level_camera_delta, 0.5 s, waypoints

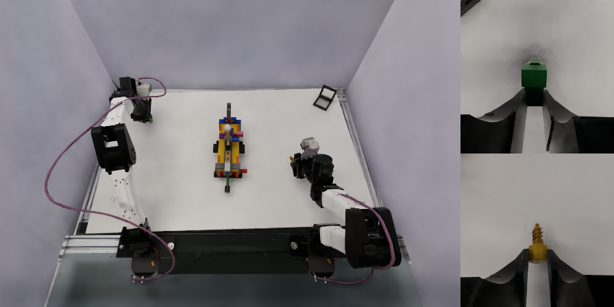R 255 905 496, -26 45 85, 96 1 29, 22. L -383 912 723, 5 86 50, 100 -1 -9, 20. Camera 961, -1 86 51, 100 1 0

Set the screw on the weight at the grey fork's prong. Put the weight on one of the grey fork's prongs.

R500495504502500500478 L499486501502499501480
